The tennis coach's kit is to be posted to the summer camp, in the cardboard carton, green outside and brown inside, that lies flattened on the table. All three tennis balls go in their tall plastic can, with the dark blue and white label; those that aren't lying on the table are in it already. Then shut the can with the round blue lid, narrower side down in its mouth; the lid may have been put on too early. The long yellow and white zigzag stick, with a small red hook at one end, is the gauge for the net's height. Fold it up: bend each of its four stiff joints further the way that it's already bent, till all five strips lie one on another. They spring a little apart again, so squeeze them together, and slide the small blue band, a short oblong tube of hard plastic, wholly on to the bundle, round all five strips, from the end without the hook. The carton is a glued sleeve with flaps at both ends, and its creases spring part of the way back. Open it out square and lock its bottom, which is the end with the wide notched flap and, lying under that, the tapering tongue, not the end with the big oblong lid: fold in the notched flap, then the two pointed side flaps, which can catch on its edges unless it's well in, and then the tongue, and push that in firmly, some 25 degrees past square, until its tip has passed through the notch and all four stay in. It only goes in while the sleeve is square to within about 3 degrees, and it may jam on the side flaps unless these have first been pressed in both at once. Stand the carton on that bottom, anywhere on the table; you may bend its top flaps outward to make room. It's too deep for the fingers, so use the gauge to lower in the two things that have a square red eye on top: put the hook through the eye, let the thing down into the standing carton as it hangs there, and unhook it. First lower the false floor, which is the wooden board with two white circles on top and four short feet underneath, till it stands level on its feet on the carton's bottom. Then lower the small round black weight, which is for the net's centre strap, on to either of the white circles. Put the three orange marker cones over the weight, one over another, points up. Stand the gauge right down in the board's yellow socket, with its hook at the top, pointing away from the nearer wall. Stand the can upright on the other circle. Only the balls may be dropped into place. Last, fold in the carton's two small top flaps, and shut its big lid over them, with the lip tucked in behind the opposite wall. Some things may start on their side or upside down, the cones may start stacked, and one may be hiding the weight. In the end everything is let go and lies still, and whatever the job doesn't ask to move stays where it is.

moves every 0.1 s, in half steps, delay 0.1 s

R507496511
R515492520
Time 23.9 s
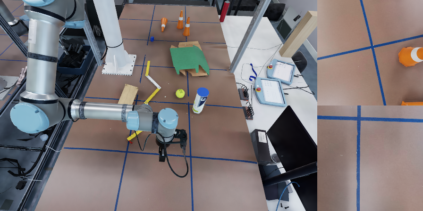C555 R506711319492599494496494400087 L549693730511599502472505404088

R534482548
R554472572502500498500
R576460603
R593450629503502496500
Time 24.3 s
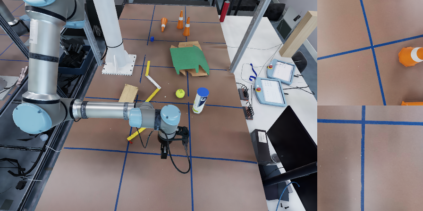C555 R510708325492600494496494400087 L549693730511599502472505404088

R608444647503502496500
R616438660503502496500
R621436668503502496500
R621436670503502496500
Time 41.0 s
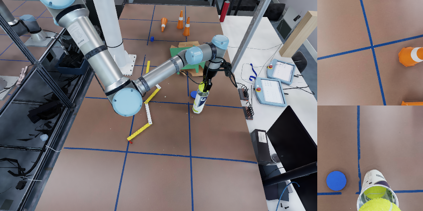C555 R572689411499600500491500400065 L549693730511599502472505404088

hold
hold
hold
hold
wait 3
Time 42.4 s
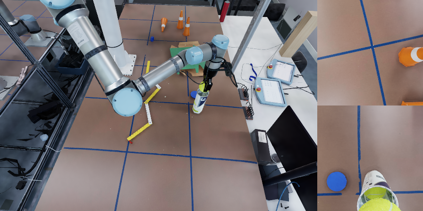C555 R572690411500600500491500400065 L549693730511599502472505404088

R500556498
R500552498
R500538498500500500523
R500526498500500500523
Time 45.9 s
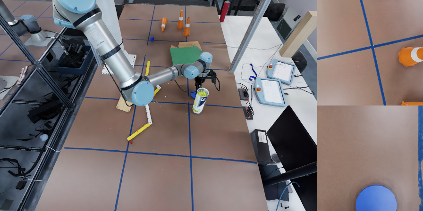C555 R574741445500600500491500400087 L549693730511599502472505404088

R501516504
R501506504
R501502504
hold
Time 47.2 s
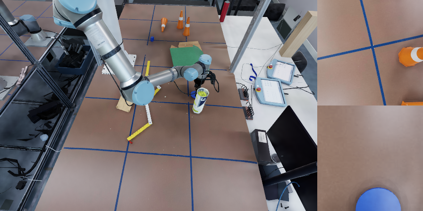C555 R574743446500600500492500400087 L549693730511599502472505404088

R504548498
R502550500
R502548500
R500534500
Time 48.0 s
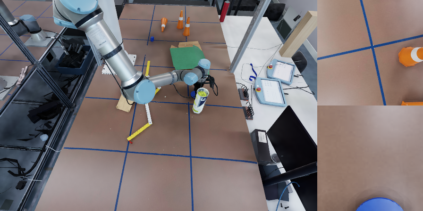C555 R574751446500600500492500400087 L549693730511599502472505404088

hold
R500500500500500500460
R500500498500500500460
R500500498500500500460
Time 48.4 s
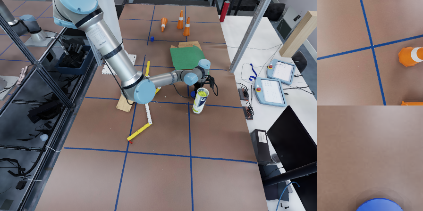C555 R574751446500600500492500400073 L549693730511599502472505404088

R500486498500500500460
R500472498
R500434498
R500400498
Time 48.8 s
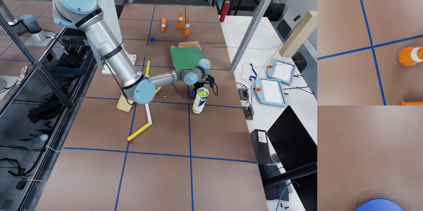C555 R574750446500600500492500400073 L549693730511599502472505404088

R501356496
R501324496
R501298494
R501284494
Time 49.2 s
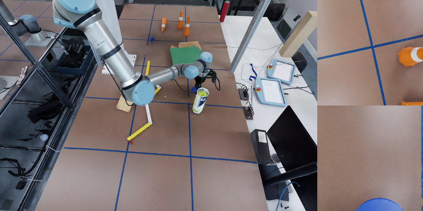C555 R574733447500600500492500400073 L549693730511599502472505404088

R501284490
R498288486
R498312470
R498336450
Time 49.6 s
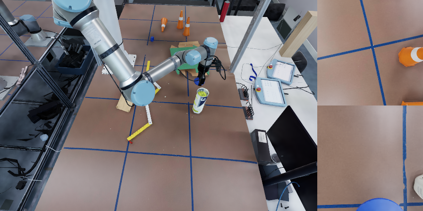C555 R574708445499600500492500400073 L549693730511599502472505404088

R495376416
R494406388
R492442362
R490468342
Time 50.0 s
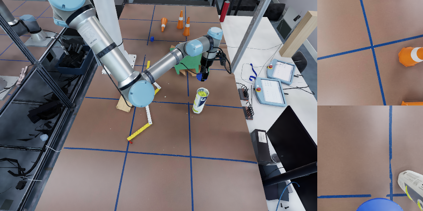C555 R574694435500600500492500400073 L549693730511599502472505404088

R490486348
R492494358
R493498386
R494498410
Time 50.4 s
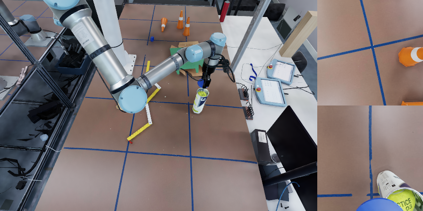C555 R573693418500600500492500400073 L549693730511599502472505404088

R496498438
R497498460
R499498476
R500498486
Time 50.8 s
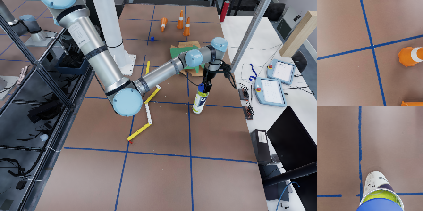C555 R572693411500600500492500400073 L549693730511599502472505404088

R499496492
R499498496
hold
hold
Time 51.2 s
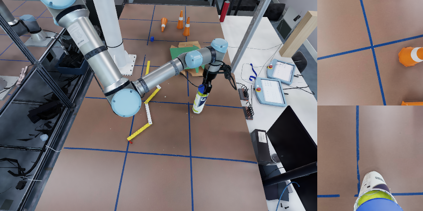C555 R572693410500600500492500400073 L549693730511599502472505404088

R501498504
R501498506
R501498506
R501498506
R501500504
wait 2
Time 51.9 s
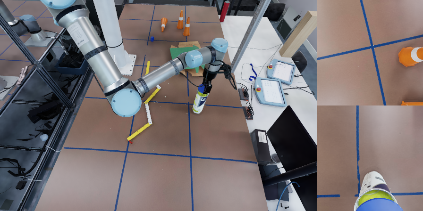C555 R572693410500600500491500400073 L549693730511599502472505404088

hold
R502508502499500494490
R504516501498500486490
R506524501497500478490
R506532499498500472490
R504532498499500476490
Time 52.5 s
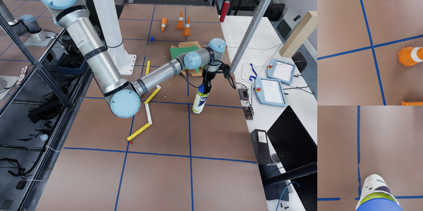C555 R573695411506600499492500400073 L549693730511599502472505404088

R502532498500500482490
R498526498499502492490
R494524497500502500490
R492520497502502512490
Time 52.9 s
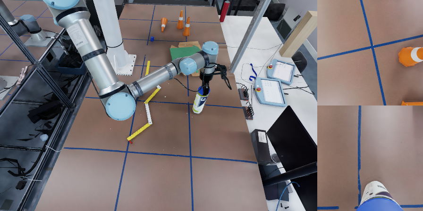C555 R573698411513599499492500400073 L549693730511599502472505404088

R492518497501500520490
R494516497501500524490
R498510496501500524490
R501504494502500518514
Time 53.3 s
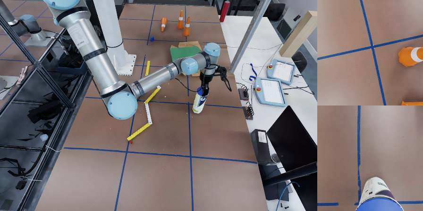C555 R572700411505600500492500400073 L549693730511599502472505404088

R501500494502502512514
R501500494501502506514
R501498494501502504514
R501498494500502502514
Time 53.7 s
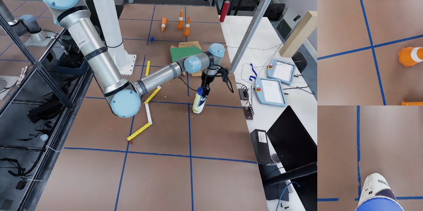C555 R572701411500600500492500400084 L549693730511599502472505404088

R501498494
R501500496
hold
hold
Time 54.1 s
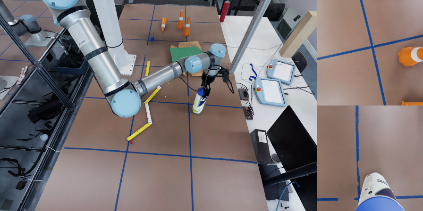C555 R572700411500600500491500400087 L549693730511599502472505404088

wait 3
L505500489
L507500477500496502500
L517502447499492504490
L526500422499488506490
L540502388497482508479
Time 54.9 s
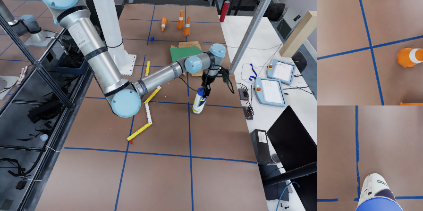C555 R573700411500600500491500400087 L550693726509600502474504404088

L549502361497478510479
L553504348498476512475
L554504342496476513480
L548506355497478510480
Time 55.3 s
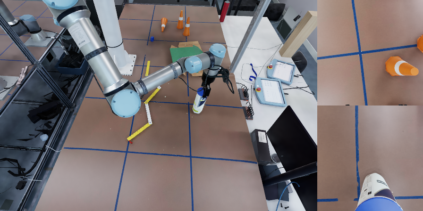C555 R573700411500600500491500400087 L556694710505600502482502402067

L542506370497480510485
L533520397497484508488
L524532422499488506493
L516540450499492504495
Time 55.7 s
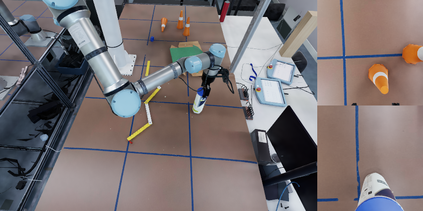C555 R572700411500600500491500400087 L561695696501600501490501401052

L510542468
L506532483
L503522492
L501512496
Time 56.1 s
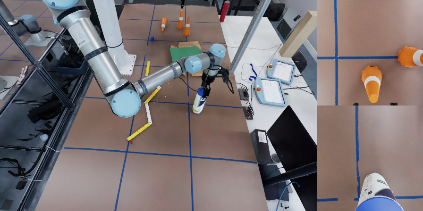C555 R572700411500600500491500400087 L562699692500600500492500400050

L502506498
hold
hold
hold
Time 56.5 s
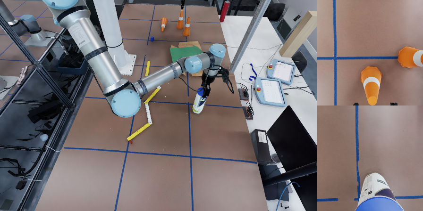C555 R572700411500600500491500400087 L562700692500600500492500400050

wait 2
L502510502
L502522504
L503542506
L502558504
L501560504
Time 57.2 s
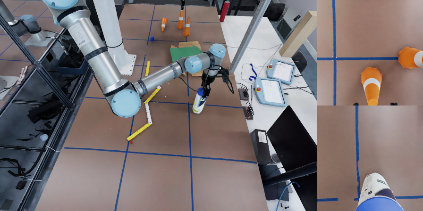C555 R572700411500600500491500400087 L563703692500600500492500400050

L499558504
L498542502
L498528502
L498516502500500500460
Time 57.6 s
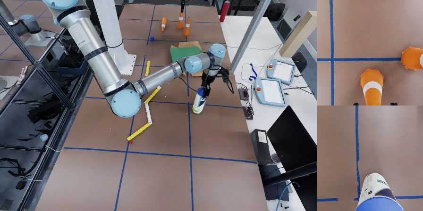C555 R572700411500600500491500400087 L563709692500600500492500400050

L498508502500500500460
L498504502500500500460
hold
L500498500500500500460
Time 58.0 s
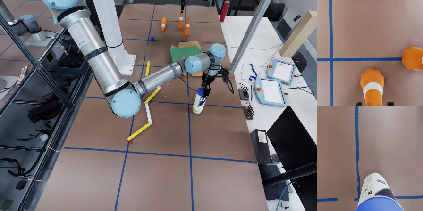C555 R572700411500600500491500400087 L563711692500600500492500400027

L500496500500500500473
L500496500500500500480
L500496500500500500480
L500496500500500500480
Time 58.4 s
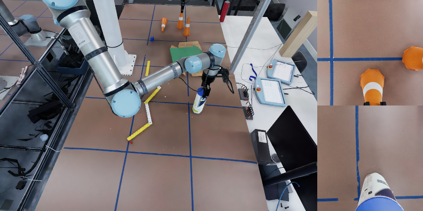C555 R572700411500600500491500400087 L563711692500600500492500400021

hold
hold
hold
L500490498
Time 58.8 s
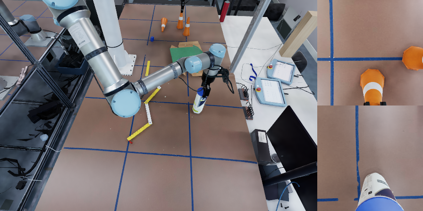C555 R572700411500600500491500400087 L563710693500600500492500400021

L500478498
L500454498
L502434500
L502422498
L502416500
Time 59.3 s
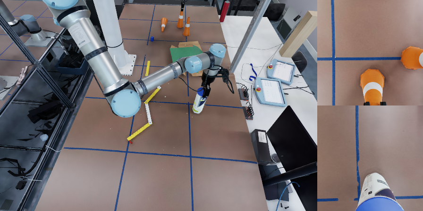C555 R572700411500600500491500400087 L563704693500600500492500400021

L500426498
L500438498
L500458498
L500476500
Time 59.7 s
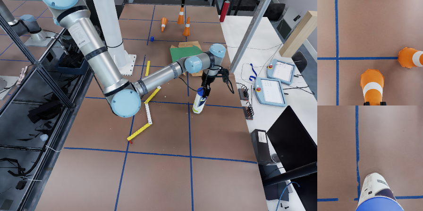C555 R572700411500600500491500400087 L563696692500600500492500400021

L500488500
L500494500
hold
hold
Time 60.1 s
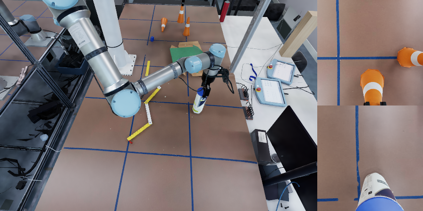C555 R572700411500600500491500400087 L563694693500600500492500400021

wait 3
L502516500
L500530500
L500558500
L498580500
L498584502
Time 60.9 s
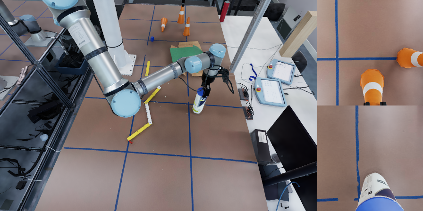C555 R572700411500600500491500400087 L563698692500600500492500400021

L498582502
L498570502
L498560502
L498542502500500500520
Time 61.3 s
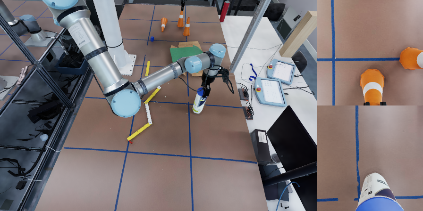C555 R572700411500600500491500400087 L563707692500600500492500400021

L496528502500500500520
L496516502500500500520
L496510502500500500520
L498506502500500502519
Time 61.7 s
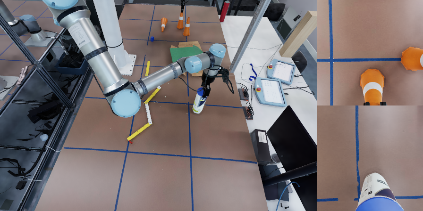C555 R572700411500600500491500400087 L563710692500600500491500400036

L498506502
L498504502
hold
hold
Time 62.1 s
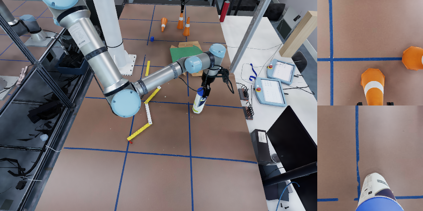C555 R572700411500600500491500400087 L563710692500600500492500400040

hold
hold
L500486500
L500474500
L502448498
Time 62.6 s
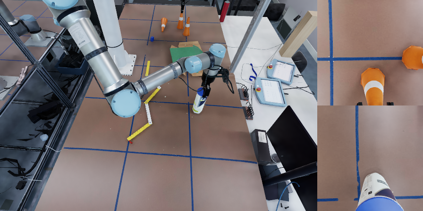C555 R572700411500600500491500400087 L563710692499600500491500400040

L503426496
L510424481
L516428466
L528446436
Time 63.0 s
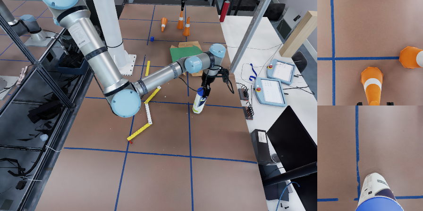C555 R572700411500600500491500400087 L563702691499600500491500400040

L539464410
L551478380500500498506
L558488359500500498506
L560494357500500498508
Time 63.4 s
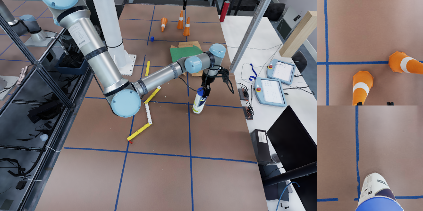C555 R572700411500600500491500400087 L568698680499600500491500400040

L559498363500500500508
L549502383500500500507
L542506402
L527514432
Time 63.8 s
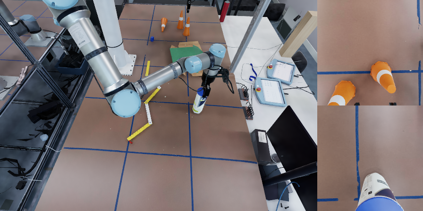C555 R572700411500600500491500400087 L575698664500600500491500400048

L518522455
L511520474
L506514487
L503508494
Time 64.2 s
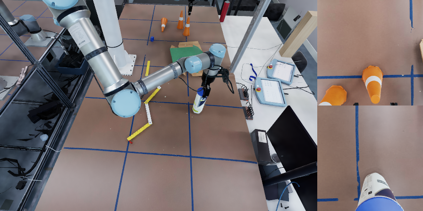C555 R572700411500600500491500400087 L577700659499600500491500400050

L502504498
hold
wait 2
L502512500
L502522498
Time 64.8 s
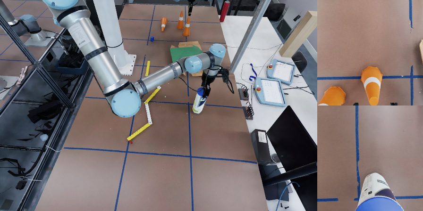C555 R572700411500600500491500400087 L577701658500600500491500400050

L502542498
L500556500
L500558502
L498554502
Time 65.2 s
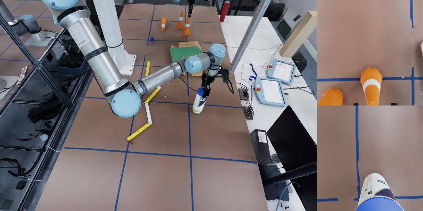C555 R572700411500600500491500400087 L578706658500600500491500400050

L498538502
L498524502
L498514502502500500460
L498506502502500500460
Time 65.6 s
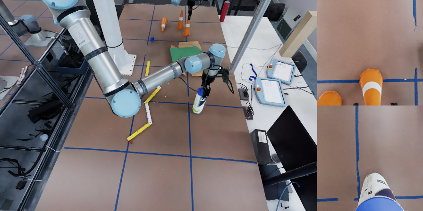C555 R572700411500600500491500400087 L578710658500600500491500400050

L498504502502500500460
hold
L500498500500500500460
L500498500500500500473
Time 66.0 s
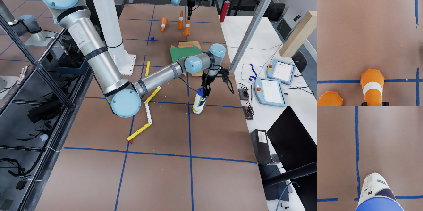C555 R572700411500600500491500400087 L577711658500600501491501400021

L500496500500500500479
L500496500500500500479
L500496500500500500479
hold
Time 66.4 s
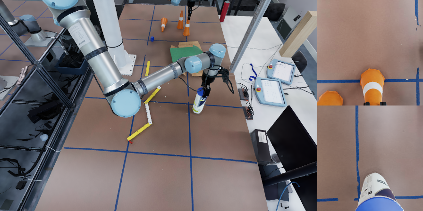C555 R572700411500600500491500400087 L577711658500600501491501400021

hold
L502484500
L502470500
L502438498
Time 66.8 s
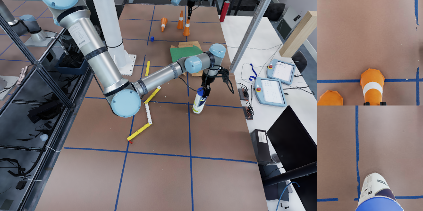C555 R572700411500600500491500400087 L577710658500600501491501400021

L502410498
L506398499
L510396501
L535418506
